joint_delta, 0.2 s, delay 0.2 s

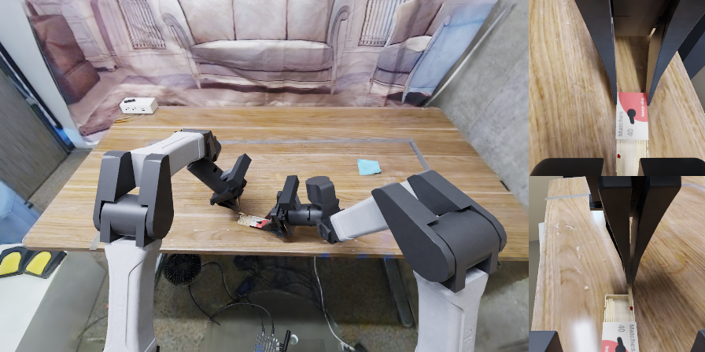R joints 23 119 54 34 -47 -23, 375 32 14, 24 90 -35, 96 -27 -2, 29. L joints -7 133 107 -71 41 100, 415 122 31, -16 -65 -75, -97 24 1, 1. Camera -14 25 626, 69 2 -73, 2 -100 -1

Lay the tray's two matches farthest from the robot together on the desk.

R500500498498503498471 L507462498505507485499
